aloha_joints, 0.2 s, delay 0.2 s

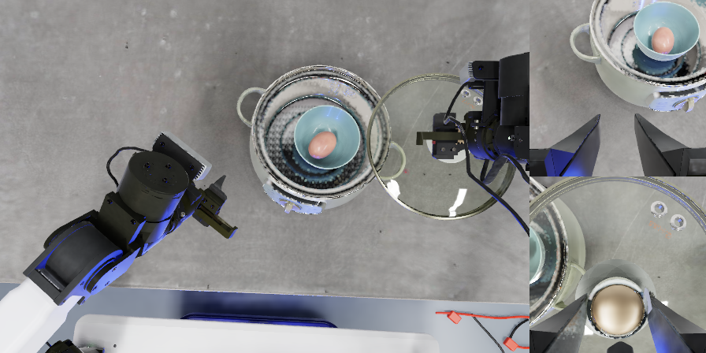R joints 5 100 109 -79 0 2, 386 -275 232, 29 1 -96, 4 -100 0, 44. L joints -37 80 75 -43 -1 0, 313 77 224, 52 -38 -77, -58 -81 1, 26. Camera 197 -1 826, 19 0 -98, 5 -100 1
[-0.650, 1.396, 1.306, -0.751, -0.019, -0.007, 0.30, 0.088, 1.753, 1.908, -1.381, 0.001, 0.035, 0.51]

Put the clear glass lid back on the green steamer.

[-0.650, 1.396, 1.306, -0.751, -0.019, -0.007, 0.31, 0.398, 1.994, 2.220, -1.464, 0.015, 0.036, 0.00]
